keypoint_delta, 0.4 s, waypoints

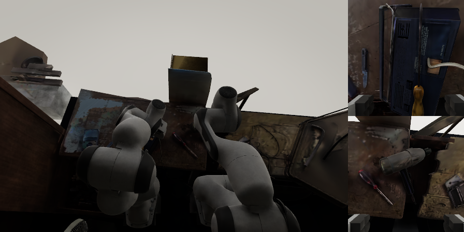R 211 935 439, 1 100 0, 100 -1 0, 78. L -163 1079 439, -32 94 -14, 90 26 -36, 76. Camera 1247, 0 89 45, 100 0 0

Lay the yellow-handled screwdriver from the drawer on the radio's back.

L499463500503498488495497492
